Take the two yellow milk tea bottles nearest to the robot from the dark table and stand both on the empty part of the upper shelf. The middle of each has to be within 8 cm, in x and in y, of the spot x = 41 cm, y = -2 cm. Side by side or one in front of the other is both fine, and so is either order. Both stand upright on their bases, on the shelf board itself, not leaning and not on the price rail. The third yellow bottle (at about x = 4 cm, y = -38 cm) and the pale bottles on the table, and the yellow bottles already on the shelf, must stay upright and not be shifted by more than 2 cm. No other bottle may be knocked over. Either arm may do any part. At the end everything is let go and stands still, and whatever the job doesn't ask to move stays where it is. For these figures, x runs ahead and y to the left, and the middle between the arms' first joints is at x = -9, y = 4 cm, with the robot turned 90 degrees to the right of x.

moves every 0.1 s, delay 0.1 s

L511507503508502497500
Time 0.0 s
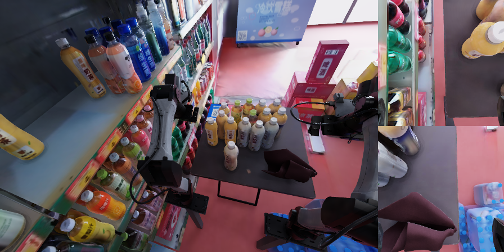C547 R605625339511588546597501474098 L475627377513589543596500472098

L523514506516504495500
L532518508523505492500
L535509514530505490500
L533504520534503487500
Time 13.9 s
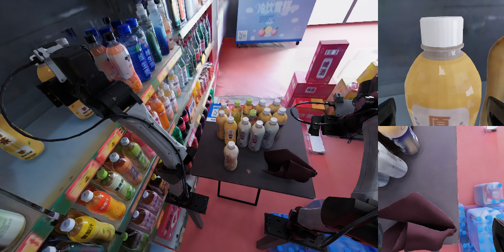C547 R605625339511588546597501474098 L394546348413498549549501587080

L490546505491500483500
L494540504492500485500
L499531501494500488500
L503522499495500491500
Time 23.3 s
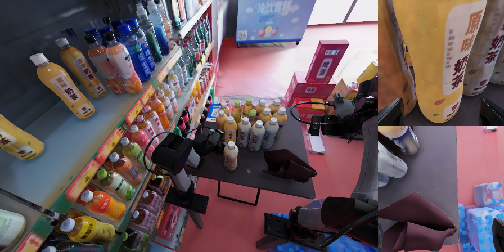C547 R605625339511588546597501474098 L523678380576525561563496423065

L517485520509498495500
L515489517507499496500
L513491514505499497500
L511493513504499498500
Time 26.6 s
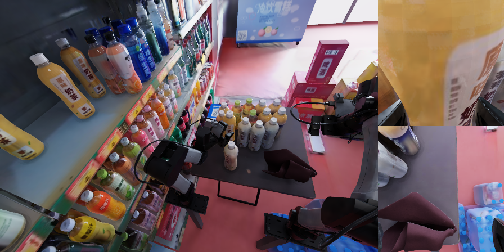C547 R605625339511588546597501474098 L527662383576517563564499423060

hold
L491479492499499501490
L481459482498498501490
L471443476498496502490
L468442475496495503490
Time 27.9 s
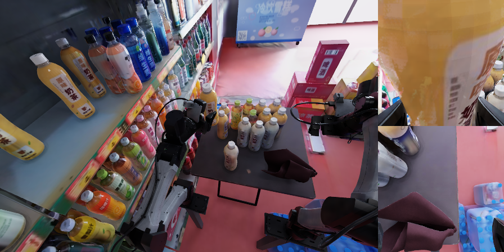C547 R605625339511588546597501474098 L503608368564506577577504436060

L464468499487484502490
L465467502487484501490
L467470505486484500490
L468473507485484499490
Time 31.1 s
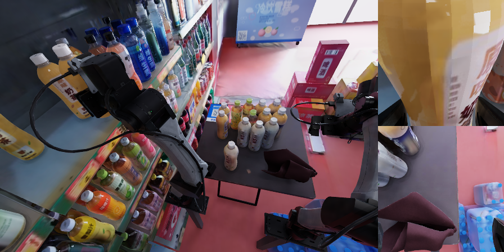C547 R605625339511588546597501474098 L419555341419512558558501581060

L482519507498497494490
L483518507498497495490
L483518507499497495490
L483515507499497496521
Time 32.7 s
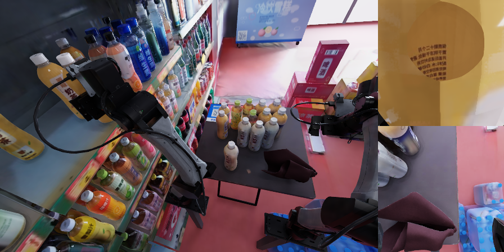C547 R605625339511588546597501474098 L413559344418514555556500583080

L504503498
L502500499
L501497499
L500497500
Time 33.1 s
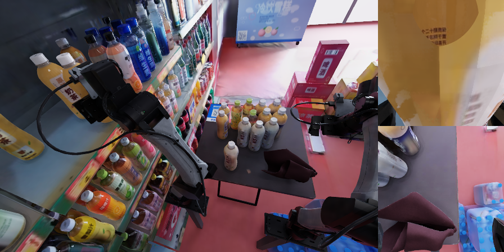C547 R605625339511588546597501474098 L414561343418518555556500583080

L500497500
L499498500
L499498500
L499498501
L500498501
L500498500
L500498500
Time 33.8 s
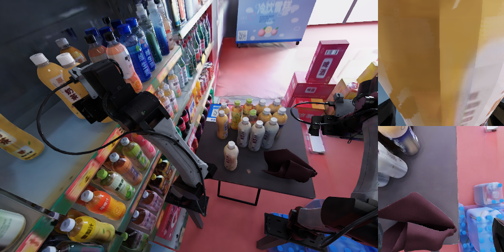C547 R605625339511588546597501474098 L414561343418517555556500583080

L499498500
L512497492500500501505
L524496483500500501505
L535496476
L539501473500500500511
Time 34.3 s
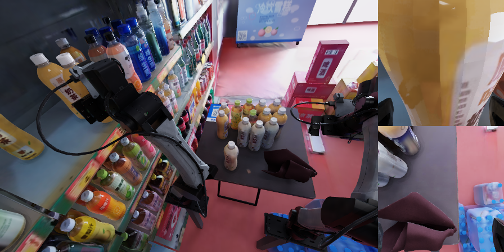C547 R605625339511588546597501474098 L417559341418515555556500583084

L536508476499500499511
L527513480498499497506
L518515486497499496500
L513515491496500495500
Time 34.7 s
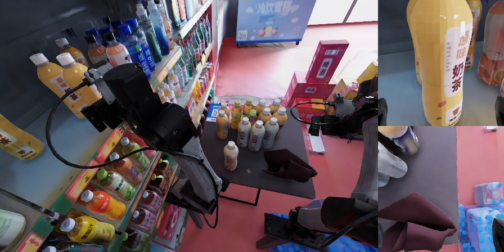C547 R605625339511588546597501474098 L430556331417509555555500583095

L511514497496502496500
L512511497497503497500
L511511497498502497500
L511510496498502498500
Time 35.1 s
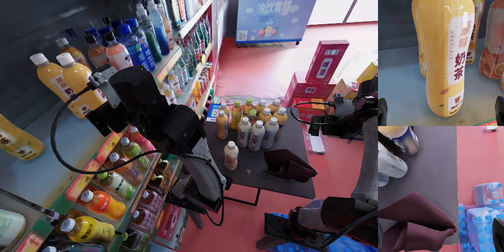C547 R605625339511588546597501474098 L433557329417510554554499584095

L510510496498501498500
L510510496498502498500
L508511497497501497500
L505511499497501497500
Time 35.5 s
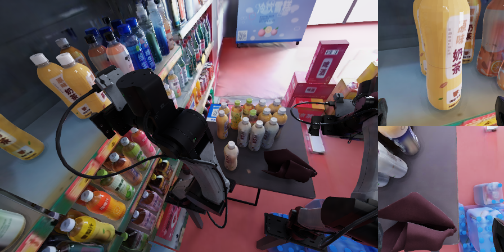C547 R605625339511588546597501474098 L436557327417508555555499584095

L503511500497501497500
L503509500497501497500
L502509501497501497500
L501509501497501497500
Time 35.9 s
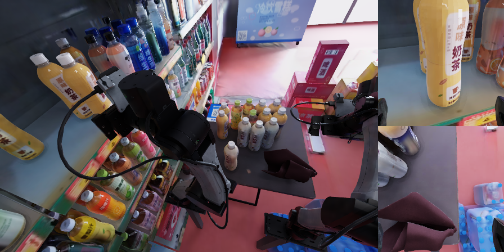C547 R605625339511588546597501474098 L437558327417509555555499584095

L500509502497501497500
L500508502498501497500
L500506502498501498500
L499504502
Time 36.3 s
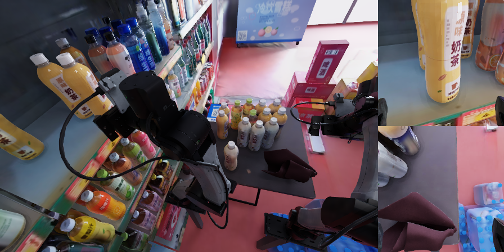C547 R605625339511588546597501474098 L437559327417511555555499583095

L499503501
hold
hold
hold
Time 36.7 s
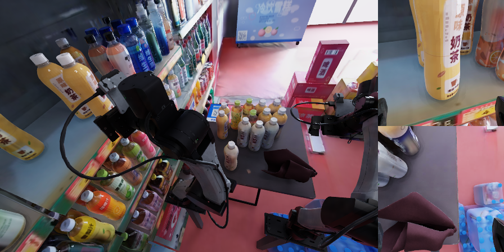C547 R605625339511588546597501474098 L437560327418513555556500583095

L501498499
L501498499
L501498499
L501498499
L501498499
L501498499
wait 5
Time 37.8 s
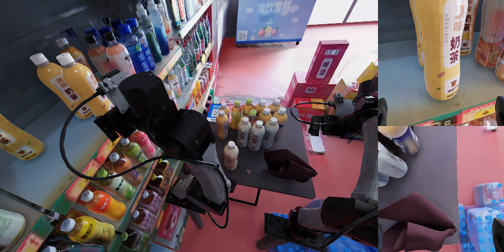C547 R605625339511588546597501474098 L437560327418512555556500583095

hold
hold
hold
hold
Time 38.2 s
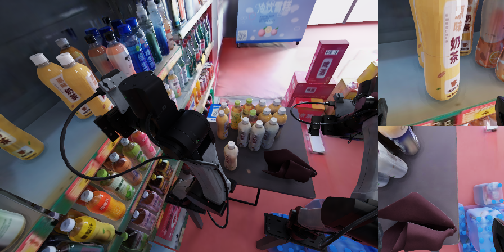C547 R605625339511588546597501474098 L437560327418512555556500583095

hold
hold
hold
hold
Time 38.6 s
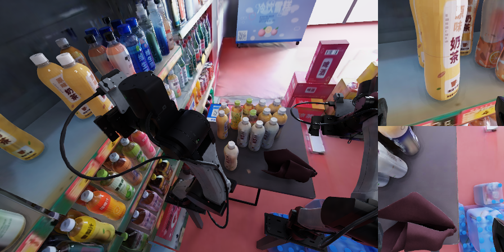C547 R605625339511588546597501474098 L437560327418512555556500583095

done
